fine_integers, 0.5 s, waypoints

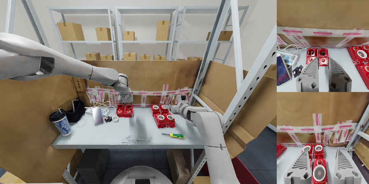R 500 -249 146, 87 0 -50, 0 -100 0, 119. L 536 114 145, 57 -1 -82, -2 -100 0, 44. Base. Camera -117 26 618, 88 0 -48, 0 -100 0
49998,-24850,14589,-27171,23,-15757,11867,53579,11439,14550,29950,-249,9422,4383,0,0,0

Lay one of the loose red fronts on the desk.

49997,-24849,14583,-27170,3,-15785,11867,58020,11629,9685,30120,857,9565,6782,-23,15,-1
